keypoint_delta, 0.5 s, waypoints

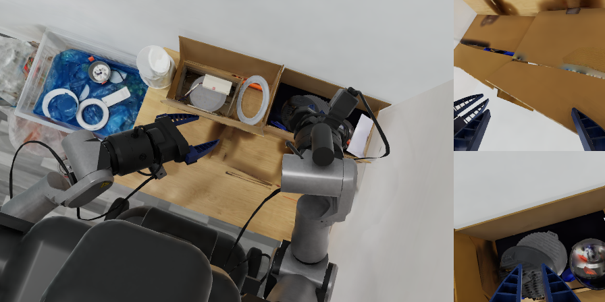R 209 971 155, 18 83 53, 83 15 -53, 19. L -42 1007 121, 81 50 31, -56 47 68, 83. Camera 1199, 1 100 7, 100 -1 0

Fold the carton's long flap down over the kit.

R500500500496499503504500498 L507495524503498498498502504
